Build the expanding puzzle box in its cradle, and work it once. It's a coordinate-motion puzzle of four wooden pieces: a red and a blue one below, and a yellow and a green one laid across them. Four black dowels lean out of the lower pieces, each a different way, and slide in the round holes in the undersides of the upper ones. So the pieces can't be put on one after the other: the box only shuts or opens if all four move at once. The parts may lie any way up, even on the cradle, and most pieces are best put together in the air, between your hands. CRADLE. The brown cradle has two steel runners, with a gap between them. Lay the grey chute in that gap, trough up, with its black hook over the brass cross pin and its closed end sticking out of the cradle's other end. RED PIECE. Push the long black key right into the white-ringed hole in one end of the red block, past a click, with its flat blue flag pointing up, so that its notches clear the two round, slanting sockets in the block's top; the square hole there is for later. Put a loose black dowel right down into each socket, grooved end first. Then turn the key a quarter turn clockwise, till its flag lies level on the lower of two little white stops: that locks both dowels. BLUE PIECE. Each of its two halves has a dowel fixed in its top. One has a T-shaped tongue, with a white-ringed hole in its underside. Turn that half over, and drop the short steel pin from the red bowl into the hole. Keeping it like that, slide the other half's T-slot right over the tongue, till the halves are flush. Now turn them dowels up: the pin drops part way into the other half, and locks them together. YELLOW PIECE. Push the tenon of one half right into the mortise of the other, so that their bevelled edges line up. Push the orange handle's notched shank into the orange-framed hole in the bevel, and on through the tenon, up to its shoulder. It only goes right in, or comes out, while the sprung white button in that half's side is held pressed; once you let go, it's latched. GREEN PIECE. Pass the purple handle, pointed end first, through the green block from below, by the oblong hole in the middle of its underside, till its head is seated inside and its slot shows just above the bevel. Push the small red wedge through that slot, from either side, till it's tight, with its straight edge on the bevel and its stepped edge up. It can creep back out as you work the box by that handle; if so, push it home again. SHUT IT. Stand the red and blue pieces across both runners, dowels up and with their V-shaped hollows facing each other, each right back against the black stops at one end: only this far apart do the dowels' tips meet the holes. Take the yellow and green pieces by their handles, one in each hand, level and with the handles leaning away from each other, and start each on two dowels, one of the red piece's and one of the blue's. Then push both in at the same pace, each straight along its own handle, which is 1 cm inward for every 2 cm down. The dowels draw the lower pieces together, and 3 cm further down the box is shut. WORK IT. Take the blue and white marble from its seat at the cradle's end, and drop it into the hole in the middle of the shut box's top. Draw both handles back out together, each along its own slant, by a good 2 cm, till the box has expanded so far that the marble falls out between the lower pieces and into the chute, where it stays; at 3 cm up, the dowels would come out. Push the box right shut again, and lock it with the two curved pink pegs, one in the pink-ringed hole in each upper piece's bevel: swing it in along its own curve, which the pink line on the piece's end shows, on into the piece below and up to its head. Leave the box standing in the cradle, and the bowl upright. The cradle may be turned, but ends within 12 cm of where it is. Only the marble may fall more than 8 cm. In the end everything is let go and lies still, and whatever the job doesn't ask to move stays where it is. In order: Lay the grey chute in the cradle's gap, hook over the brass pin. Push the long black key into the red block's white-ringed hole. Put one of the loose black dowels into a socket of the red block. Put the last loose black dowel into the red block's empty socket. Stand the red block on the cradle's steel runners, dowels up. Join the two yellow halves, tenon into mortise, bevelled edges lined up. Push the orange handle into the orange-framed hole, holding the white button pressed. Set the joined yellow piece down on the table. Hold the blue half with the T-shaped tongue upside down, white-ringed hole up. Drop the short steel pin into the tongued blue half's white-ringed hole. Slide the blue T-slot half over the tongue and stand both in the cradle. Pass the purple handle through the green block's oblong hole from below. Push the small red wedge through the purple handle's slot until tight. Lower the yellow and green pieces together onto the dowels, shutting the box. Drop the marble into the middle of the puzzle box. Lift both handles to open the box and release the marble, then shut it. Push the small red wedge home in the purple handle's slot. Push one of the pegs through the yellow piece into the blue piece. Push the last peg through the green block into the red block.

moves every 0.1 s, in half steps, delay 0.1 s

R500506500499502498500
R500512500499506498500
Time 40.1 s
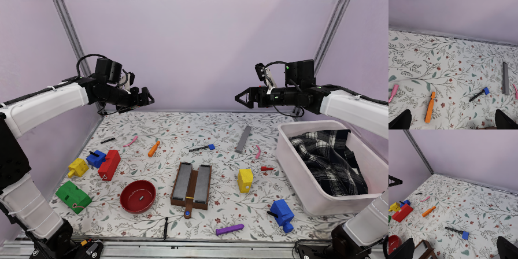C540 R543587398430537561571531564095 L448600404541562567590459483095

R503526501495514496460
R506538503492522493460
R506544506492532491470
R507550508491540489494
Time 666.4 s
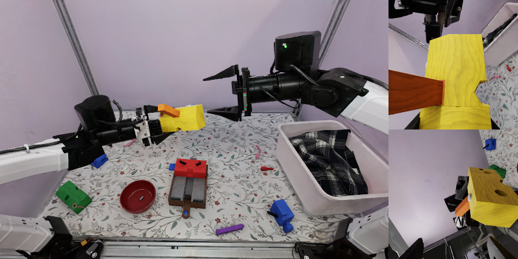C540 R507556347404521519513593466074 L484581354594503534516584448060

R500562500485496481500 L460502548482466476490
R500566500484498479500 L454498558480458472490
R500566500484498479500 L451496564478454469490
R501566502484498479500 L448496570477450467490
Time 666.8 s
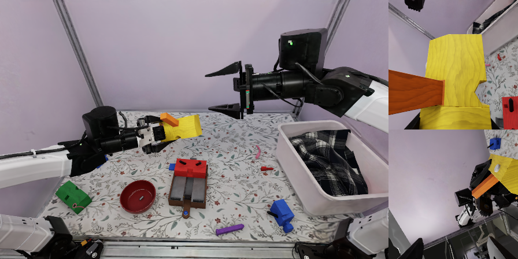C540 R507554347404519519512594468074 L481593358589512544520575437060

R499566503484498479500 L447494573479450466490
R499566503484498479500 L448492575480448465490
R501566502484498479500 L448488575482448464490
R501566502484498479500 L448488575482448464490
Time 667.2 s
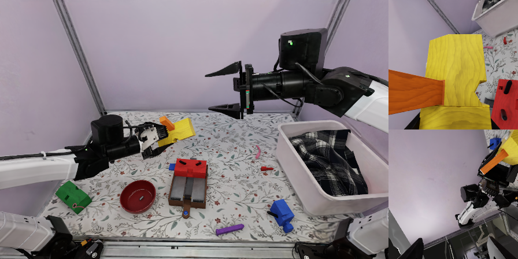C540 R507554347404519519512594468074 L476606365578523558534562430060

R499566503484498479500 L448488575482448464490
R499566503484498479500 L449490577482448464490
R501566502484498479500 L449496577481448467490
R501566502484498479500 L451498576481448467490
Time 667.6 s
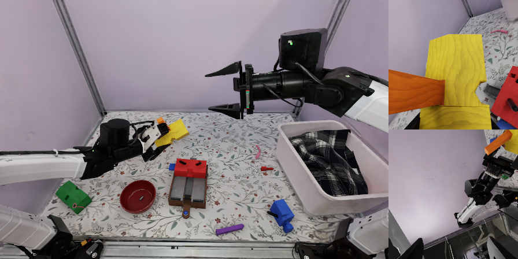C540 R507554347404519519512594468074 L471615372566531568549550429060

R499566503484498479500 L452494577481448467490
R499566503482498480500 L456484582485448465490
R500566500482498480500 L459474587488446466490
R501566502482498480500 L465468593491446464490
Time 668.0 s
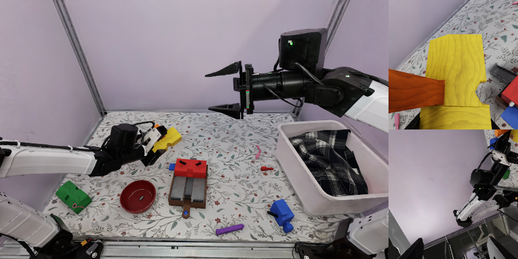C540 R507554347404519519512594468074 L463631378548550572566534433060

R499566503481498478500 L468468594492446465490
R501568502481498478500 L466474595490446466490
R501568502481498478500 L465482593490446469490
R499568503481498478500 L464484596490446469490
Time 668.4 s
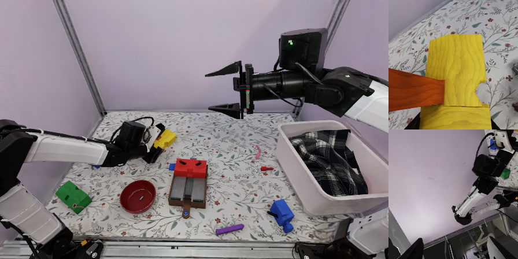C540 R507554347404519519512594469074 L458640385534561571580521444060

R499568503483498478500 L464488596489446472490
R499568503481498478500 L467492592492448473490
R501568502481498478500 L470496590493450474490
R499568503481498478500 L476500580499456478490
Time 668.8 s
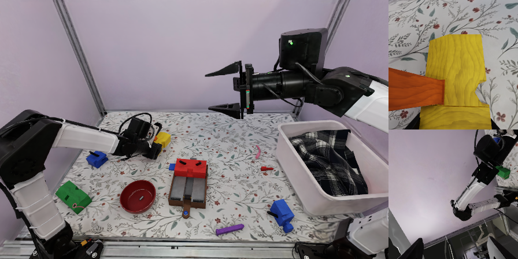C540 R507554347404519519512594469074 L453649392521573565591510459060

R499568503481498478500 L482496574506464478490
R499568503481500478500 L487480567514470481490
R499568503481500478500 L492470564520476482490
R499568503481500478500 L490478560519480485490
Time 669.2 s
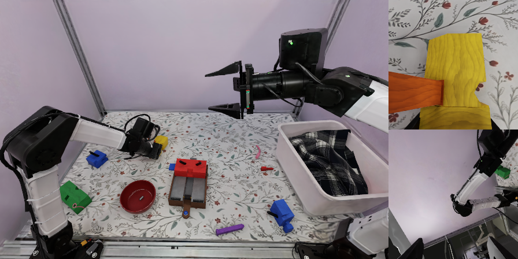C540 R507554347404518519512594469074 L451657395516578560595504470060

R499568503483500478500 L489486554520482487490
R499568503481498478500 L487488551519484489490
R501566502483500478500 L486490545516486491490
R499566503483500478500 L483494539514486492490
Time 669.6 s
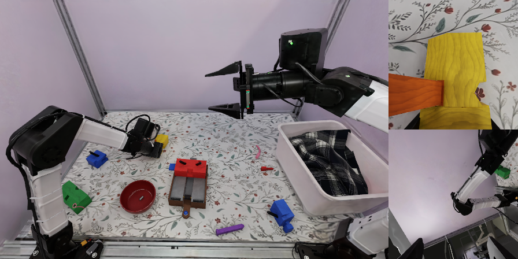C540 R507554347404518519512594469074 L452658397517577562596502472060

R499566503481500478500 L483498535514486492490
R499566503481500478500 L482498533512486493490
R499566503481500478500 L482500529510488494490
R499566503481500478500 L481502527510488497490
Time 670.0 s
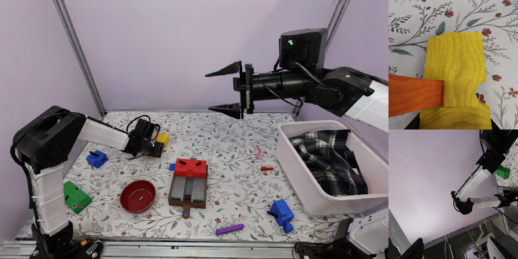C540 R507554347404519519512594469074 L452658399517575564596501473060

R499566503481500478500 L480502525510488497490
R501562502484500479500 L479504523510488497490
R503550498486500483500 L479504523508488498490
R507536496490498487500 L478504522508488498490
